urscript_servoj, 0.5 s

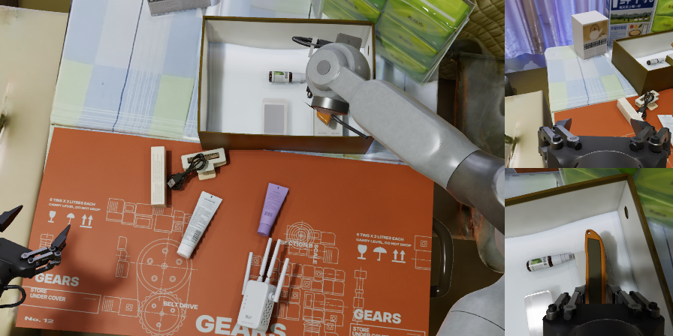R joints 17 61 -74 72 146 -25 57, 613 -134 86, 26 -2 -97, -13 -99 -1, 34. L joints 117 -68 -72 -136 -24 34 31, 293 332 222, 77 -22 -60, -27 -96 0, 89. Camera 120 -37 1329, 26 3 -97, 11 -99 0
servoj([0.3048, 1.0681, -1.2901, 1.2536, 2.5486, -0.4281, 0.9881]) # right
rq_move(159) # right
servoj([2.0485, -1.1873, -1.2636, -2.3784, -0.4243, 0.5913, 0.5469]) # left
rq_move(0) # left

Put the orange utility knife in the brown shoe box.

servoj([0.2687, 1.0806, -1.3041, 1.2145, 2.5188, -0.4280, 0.9495]) # right
rq_move(128) # right
